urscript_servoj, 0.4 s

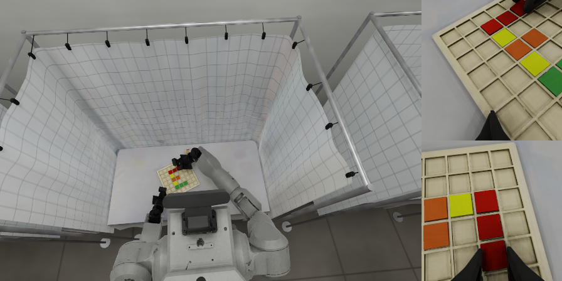R joints -23 -8 42 73 25 -13 70, 514 150 20, -14 65 -75, 97 24 3, 24. L joints -38 14 -1 -118 -1 26 7, 358 239 19, 78 -13 -62, -24 -96 -11, 0. Camera 37 -30 1355, 44 -3 -90, -7 -100 0
servoj([-0.4033, -0.1419, 0.7347, 1.2757, 0.4412, -0.2279, 1.2221]) # right
rq_move(188) # right
servoj([-0.6712, 0.2405, -0.0139, -2.0557, -0.0091, 0.4527, 0.1195]) # left
rq_move(255) # left

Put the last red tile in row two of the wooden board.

servoj([-0.4027, -0.1451, 0.7327, 1.2869, 0.4416, -0.2360, 1.2293]) # right
rq_move(145) # right
